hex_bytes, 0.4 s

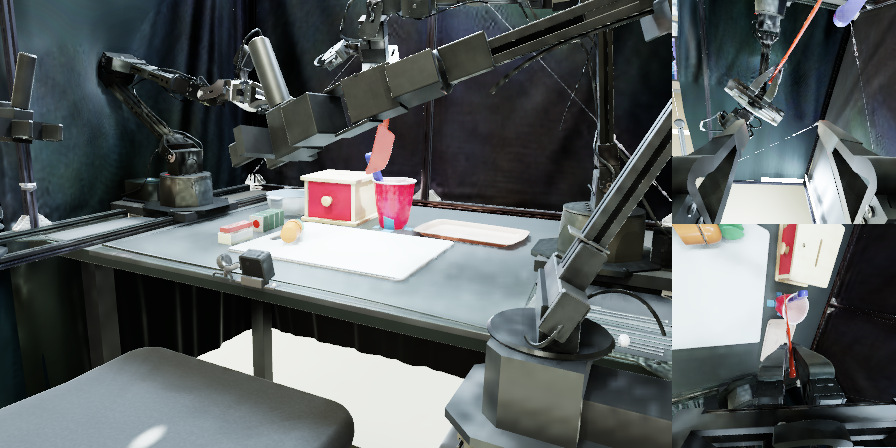R 103 24 1114, 11 89 43, 24 -45 86, 4. L -100 5 1224, 91 1 -42, 41 15 90, 63. Camera 287, 0 22 98, 100 0 0

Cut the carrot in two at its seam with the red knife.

9215E3A228DDD0D908FFFB876418207F6A07778000
